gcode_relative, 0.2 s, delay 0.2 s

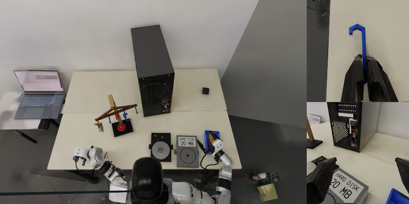R 280 -297 186, 85 52 -8, 52 -85 4, 81. L 221 423 46, 5 72 -69, 100 -7 -1, 4. Camera -83 -37 1147, 53 2 -85, -1 -100 -3

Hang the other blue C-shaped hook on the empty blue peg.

T1 G91 G1 X0.0 Y0.0 Z0.0 A0.0 B0.0 C0.0 S81.5
T2 G91 G1 X-1.2 Y-5.4 Z9.1 A6.1 B-1.7 C-5.1 S0.0
